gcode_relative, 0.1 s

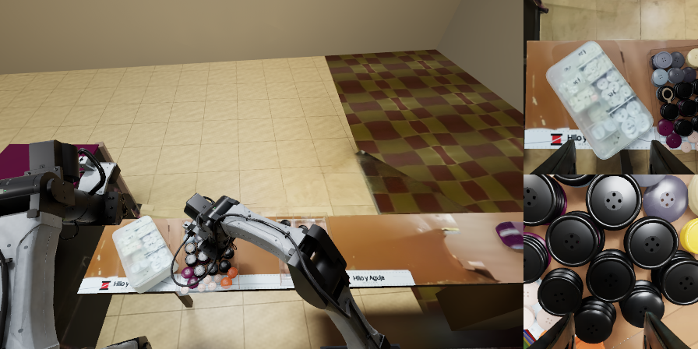R 285 115 71, 8 16 -98, 87 -50 -1, 42. L 279 327 305, 46 1 -89, 0 -100 -1, 43. Camera -53 -2 815, 65 -3 -76, -3 -100 1

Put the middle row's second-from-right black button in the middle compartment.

T1 G91 G1 X-0.2 Y-0.1 Z-0.9 A0.0 B0.0 C0.0 S42.1
T2 G91 G1 X0.0 Y0.0 Z0.0 A0.0 B0.0 C0.0 S42.3
